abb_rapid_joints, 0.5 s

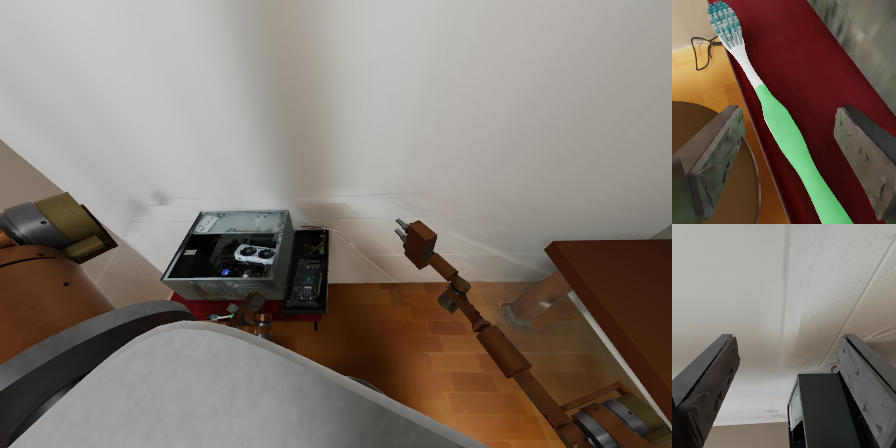R joints 135 -95 -118 -48 137 14 -29, 704 41 276, 64 76 -10, -4 -10 -99, 44. L joints 90 85 -45 -81 19 103 -148, 252 547 34, 2 72 -69, 100 -3 0, 39. Base. Head 23 49. Camera 114 22 919, 60 28 -75, 38 -92 -4
T_ROB_R: MoveAbsJ [134.5,-95.5,-118.2,-47.7,137.1,14.3,-28.8], vmax, fine, tool0;
T_ROB_R: g_MoveTo 44.1;
T_ROB_L: MoveAbsJ [90.3,85.0,-45.3,-81.3,19.5,103.2,-148.2], vmax, fine, tool0;
T_ROB_L: g_MoveTo 39.3;
Set_base [0.0,0.0,0.0];
Set_head [22.8,48.8];

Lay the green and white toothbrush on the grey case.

T_ROB_R: g_MoveTo 44.0;
T_ROB_L: MoveAbsJ [90.9,86.8,-47.8,-79.2,21.6,101.5,-146.7], vmax, fine, tool0;
Set_head [22.8,48.7];
